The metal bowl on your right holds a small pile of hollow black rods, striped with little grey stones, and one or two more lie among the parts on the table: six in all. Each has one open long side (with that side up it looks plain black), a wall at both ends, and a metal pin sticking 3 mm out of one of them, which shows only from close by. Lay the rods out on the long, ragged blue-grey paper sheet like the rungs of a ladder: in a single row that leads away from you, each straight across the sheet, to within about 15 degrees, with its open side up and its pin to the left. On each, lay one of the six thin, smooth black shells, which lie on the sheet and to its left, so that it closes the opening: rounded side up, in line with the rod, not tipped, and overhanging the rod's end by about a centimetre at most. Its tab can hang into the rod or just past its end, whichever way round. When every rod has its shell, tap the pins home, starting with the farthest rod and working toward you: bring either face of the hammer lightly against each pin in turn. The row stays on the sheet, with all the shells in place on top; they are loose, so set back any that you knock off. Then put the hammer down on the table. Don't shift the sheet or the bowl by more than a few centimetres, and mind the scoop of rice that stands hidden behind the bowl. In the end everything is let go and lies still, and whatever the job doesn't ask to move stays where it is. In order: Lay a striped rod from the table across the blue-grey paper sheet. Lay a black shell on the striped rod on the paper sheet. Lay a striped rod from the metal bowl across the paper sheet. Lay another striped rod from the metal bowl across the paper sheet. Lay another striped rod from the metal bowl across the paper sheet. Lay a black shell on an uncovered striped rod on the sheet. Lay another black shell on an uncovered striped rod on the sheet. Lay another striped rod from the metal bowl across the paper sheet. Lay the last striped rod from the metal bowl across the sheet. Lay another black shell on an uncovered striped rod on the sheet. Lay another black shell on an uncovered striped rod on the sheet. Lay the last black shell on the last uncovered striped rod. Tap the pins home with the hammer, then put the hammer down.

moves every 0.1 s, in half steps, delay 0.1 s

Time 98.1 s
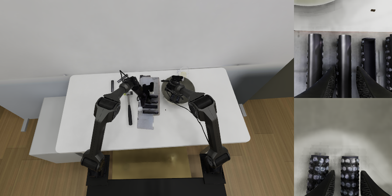C561 R555749397534588532591477467029 L505747380548587490495492400029

R506504494498502498485
R504504494500502498485
R504504496500502500492
R502504496498500500494
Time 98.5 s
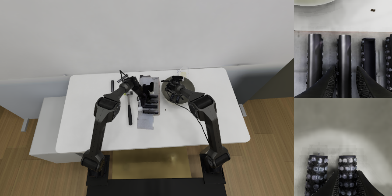C561 R556749397535588532591477466020 L505747380548587490495492400029

R502504494498500500494
R502504494498500500494
R502504494498500500504 L496486502
R502504494 L494472504500498500500
R495490488 L506446506492482492500
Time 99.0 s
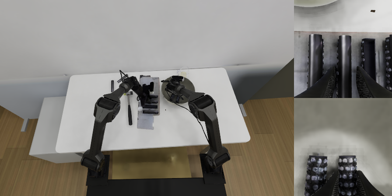C561 R556749397535588533591477466020 L505746380548587492495493400029

R487476483 L518426509483468485500
R475446471 L535412512469448475511
R466416462 L549404516462438464511
R472412459493506518500 L553398520454432460505
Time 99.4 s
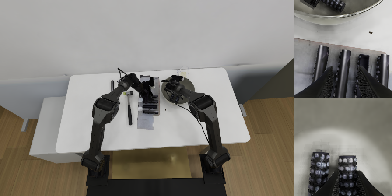C561 R553744395535588533591477466020 L511734381559581494517480403039

R482418459488512535500 L553394520450432458500
R493428476489520562500 L549388520446436455500
R501432488490524580500 L545384520446440453500
R504418510502526588500 L539380520442444453500
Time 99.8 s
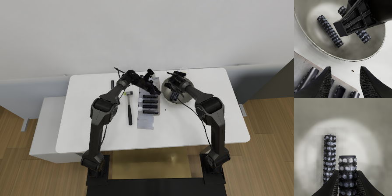C561 R551731391512596525590500457020 L521718384577564500542449425040

R501400526514526593500 L535378520440448451500
R506376542530528587500 L531374519438452449500
R516358553538528582500 L527370517436456449500
R510358545541524574500 L519368517434462447500
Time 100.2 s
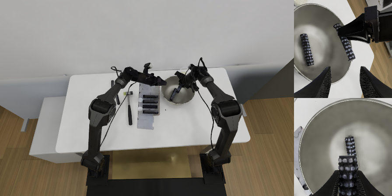C561 R553717396476591534574540446020 L526702386589546505544421457040

R502360534539518568500 L515364515432466447500
R471370511535506568500 L509364512432470445500
R444374495533498572500 L504362510433476443500
R440366491537496574500 L514384509442482451500
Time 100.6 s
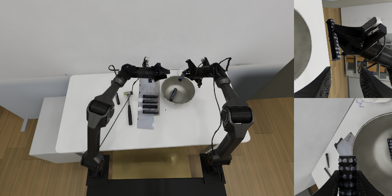C561 R552694401446564555542577452020 L531679389597519513519402504040

R450354494543498572500 L524406509454488460500
R472364495541502560500 L530442511473494477500
R488378495538504550500 L536470508488498489500
R496418496525502531500 L526492507
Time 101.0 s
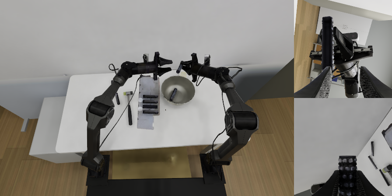C561 R547674402432530567511595469020 L534666390598506517502403523040

R498452494513500517500 L514506507
R496474492508498508500 L504508508
R494482490506498504500 L502506508
R494482490504498504500 L502504506
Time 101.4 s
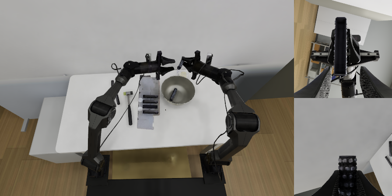C561 R547671402431523569505596473020 L536666390598505517501403524040

R494482490504498504500 L500504506
R494482492504498504500 L500504506
R494482492504498504500 L500504506
R494482492504496504500 L500504506
R494482492504498504500 L500504506
R494482492504498504500 L500502506
R494482492504498504500 L500502504
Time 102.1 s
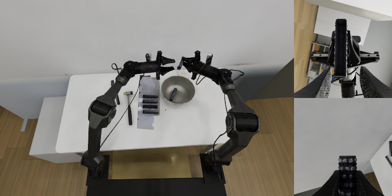C561 R547671402431523569505596473020 L536667391598505517501403524040

R494482492504498504500
R494482492504498504500
R496486492
R496492494
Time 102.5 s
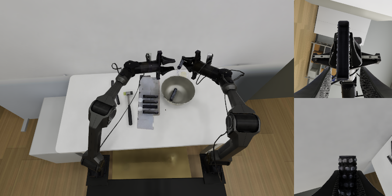C561 R547669402431521569504596474020 L536667391598506517501403524040

R496496496
hold
hold
R500500498 L518502503498498498500
L536502506496494496500
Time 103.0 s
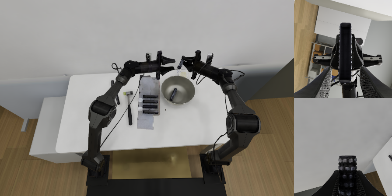C561 R547668401430521569503597474020 L537667391598506517502403524040

R500500500 L546502508496494496500
L550500506
L536498504
L524498501
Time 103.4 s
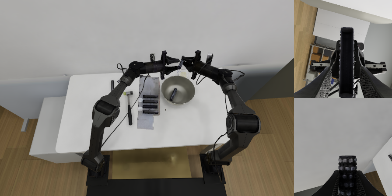C561 R547668401430521569503597474020 L543668393598505519500403525040

L512498501
L508498500
L506498498500500500474
L504500498500500500474
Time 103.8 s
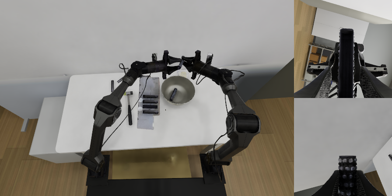C561 R547668401430520568504597475020 L545668393598504520499403526034

L504500498502500500487
L504500498502500500494
L504500496502500500494
L504500498502500500494
L504500498502500500504
L504500498
R502500500500502500516 L504500498
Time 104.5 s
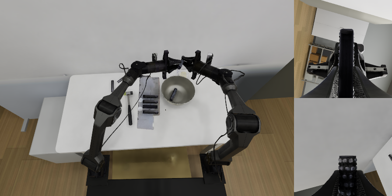C561 R547668401430520568504597475020 L545668393598504520499403526020

R502500500500502500516 L504500498
R500500500500502500510 L504500498
L502498498
hold
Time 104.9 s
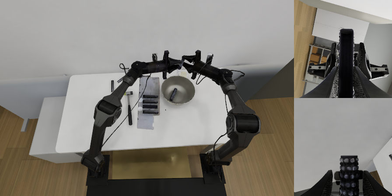C561 R547668401430520569503597475035 L545668393598505520500403525020

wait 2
R514500493 L484500503502500502500
R529496483 L466502508
R550494462498498498500 L445526517523502515500
R561494441496494496500 L427548525543504528500
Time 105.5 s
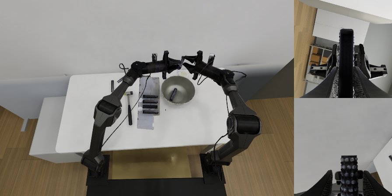C561 R551667399431520570502597475035 L543669394598506520501403522020

R523536443483482483510 L415570528564508539500
R478576455469470471510 L413584528574514547500
R447618470458462456505 L409592522578520552500
R439640477454460448500 L405600520576524554500
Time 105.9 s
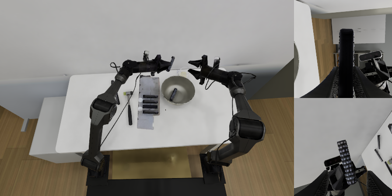C561 R553673392428533561515593467045 L530679399596519520521403488020

R451656482455464438500 L399608515572530555500
R465662484455466430500 L393614513570534555500
R484656493462472422500 L404614508566538555500
R500654500468476414500 L416614504564542555500
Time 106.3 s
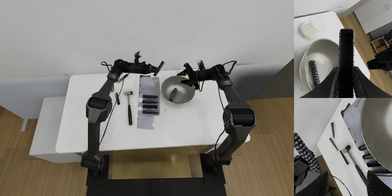C561 R544700389438572530557568454045 L512697403589541517543431441020

R515638515478482409500 L440612503562548555500
R525624529488486407500 L458608504560552555500
R526602539498492420500 L466602506558556553500
R522586543505494434500 L466598508556556553500
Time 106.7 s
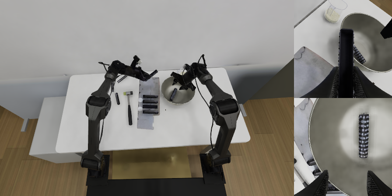C561 R545722391478596517587528458045 L503715405578562512537471412020

R515566533504498458500 L461596510554558553500
R511552527505500478500 L457596512552560552500
R507530520504502492500 L465588512542554546500
R503514516504502496500 L477584511532544538500
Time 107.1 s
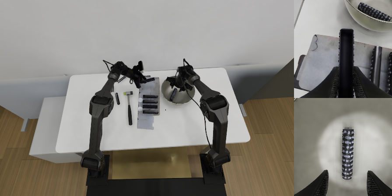C561 R546731394493598517591514461045 L497731408561578511509507401020

R504508510 L498566506517526523500
R504506508 L512548503506512510500
R504504508 L512526503
R504504508 L506510502
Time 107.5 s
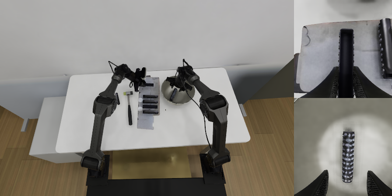C561 R546732395493598517591513461045 L497740408555583508495513401020

R504504508
R502504508 L498500504
R504504508 L498500502
R502504508 L498500502
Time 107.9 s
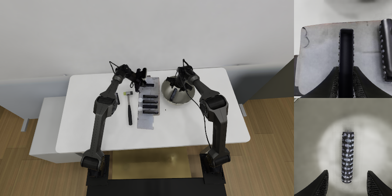C561 R547732395494598517591513461045 L497740408555583508495513401020

R500502508
R500502508
R500502508
R500502508
R500502506
R502502506
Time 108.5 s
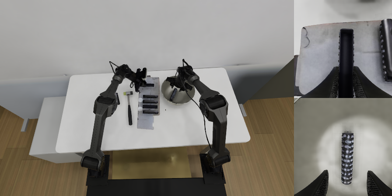C561 R547732395494598518591513460045 L497740408555583508495513401020

R500502504
R500502504
R500502504
R500502504
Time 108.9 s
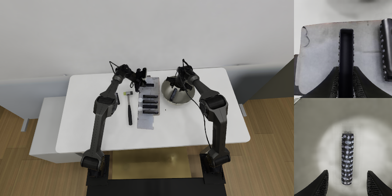C561 R547732395494598518591513460045 L497740408555583508495513401020

R500502504
R500502504
R502502504
R502502504
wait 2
R502532510 L514518503502498500500
R503562518500502500500 L530536505504496498500
R501576520 L536546504
R503576516 L536550498
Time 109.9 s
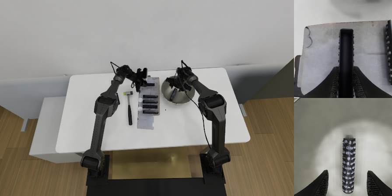C561 R546739398494598519591513460045 L500743410555583512498516401020

R503560512 L528540495
R504546508 L522528497
R504532504 L516510501
R506522502 L510500500
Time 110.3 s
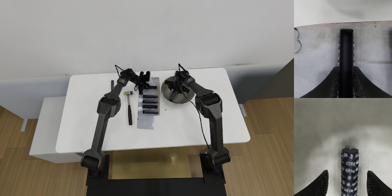C561 R546748399494598519591513460045 L503749410554583511497515401020

R506512500 L508500498500500498514
R506508498 L508500498498500498510
R506506498 L508500496498500498505
R506504498 L508500496
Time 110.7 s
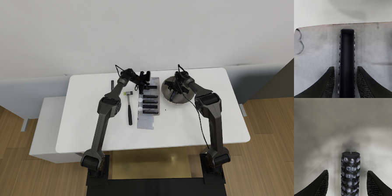C561 R546749400494598519591513460045 L503749410555583512498516401031

R506504498 L506500494
R506504498 L506500492
R506504498498502502469 L506500492
R506504498498502502469 L506500492
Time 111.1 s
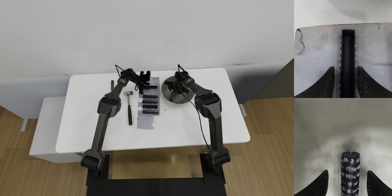C561 R546749400494598519591513460032 L503749410555583512498516401031

R506504498498502500482 L506500492
R504502498498502500494 L506500492
R502502496498502502494 L506500492
R504502496498502502494 L506502494
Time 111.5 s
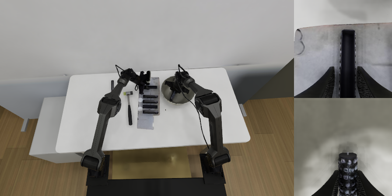C561 R546749400495598519591513460020 L503749410555583512498516401031

R504502498498500500504 L504502494
R504502498 L502502496
R502502496 L500502496
R502502496
R504486494 L496486496
R504472492 L490468494498498500500
R507440484 L509448474480484489500
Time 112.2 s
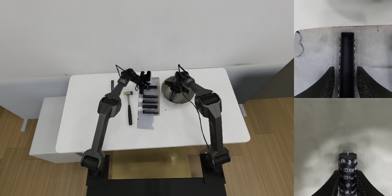C561 R546749400494598519591513460020 L504748410555583512498515401031

R509406478 L528432457465470480500
R530392491514494497500 L547426438445456473510
R550394508528486491500 L562428425433448469510
R577410528547470480500 L564430417425446469505
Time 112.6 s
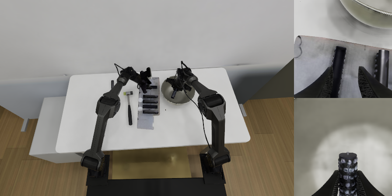C561 R549734399495597524592514463020 L510737403563578506521491403040

R594426538561456471500 L562432415423446468500
R591430534568446463500 L556432414421446470500
R579426526568440461500 L552430414419448472500
R554420506566436461500 L548430416417450476500
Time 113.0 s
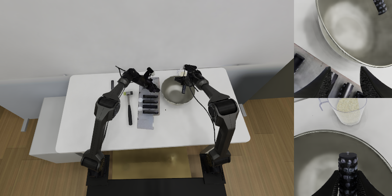C561 R562725403500586551599508487020 L519728391572569498543453423040

R537418490566434461500 L546428416415452478500
R514420467564432461500 L540430414413454480500
R498424452562430461500 L536430414413456480500
R475430429560430463500 L532432413411460482500
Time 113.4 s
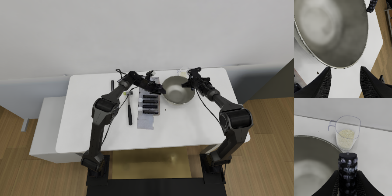C561 R568713400491565576596486523020 L526718377581557491552421469040

R460434410560428465500 L530432415411462482500
R445444389560428469500 L526434415409464484500
R436450375557430473500 L522434415409464486500
R430458365553434478500 L526446423420470488500
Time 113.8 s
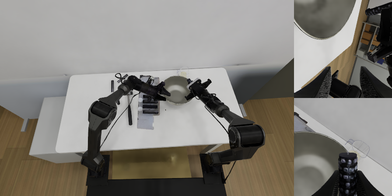C561 R560704382464540585572455552020 L531706362589543486545416531040

R428464361551438482500 L531458433432478489500
R431470357547444488500 L536480458458488492500
R433474355544448492500 L537498476480494497500
R436478371538454498500 L524502491494498500500
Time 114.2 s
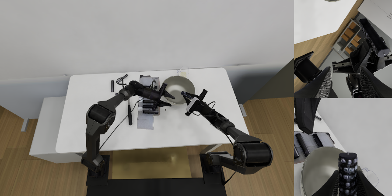C561 R550700362441524577551437559020 L537701354592535484537427557040

R435482389534460502500 L512504499
R445488439524474503500 L504504504
R453494482514486501500 L502502504
R476496505506498502500 L502500504
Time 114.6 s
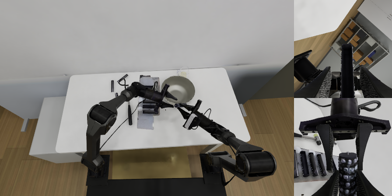C561 R538697346425512565537426557020 L539702353592535484537428559040

R492500510 L502500504
R502500508 L502500504
R504500506 L502500504
R504500506 L502500504
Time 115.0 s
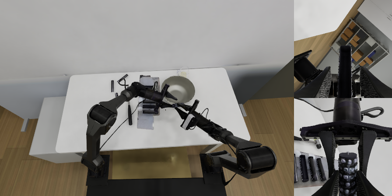C561 R537697346425511565537426556020 L539702353592535484537428559040

R502498506
R502498504
R502498504
R504498506
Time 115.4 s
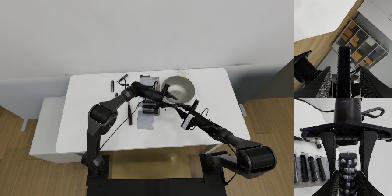C561 R537697346425512565537426557020 L539702353592535484537428558040

R504498506
R504498506
R502498504
R502498504
R504498504
R504498506
R504498506
R502498504
R502498502 L518512497494500494500
R502498500500500500500 L538522492489500487500
R504498502 L547524490488502489500
L547516488492502492500
R504498502 L532506491
